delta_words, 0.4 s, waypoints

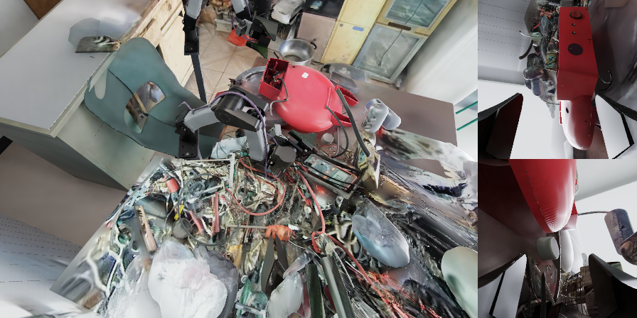R 265 745 467, 53 1 85, 33 -92 -19, 72. L 126 639 855, -8 2 -100, -25 97 4, 85. Camera 810, 0 89 45, 100 0 0

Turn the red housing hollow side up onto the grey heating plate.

R right 4 up 9 away 2 tipright 2 open 1 L right 22 down 20 near 28 tipaway 1 ccw 4 tipleft 1 open 1
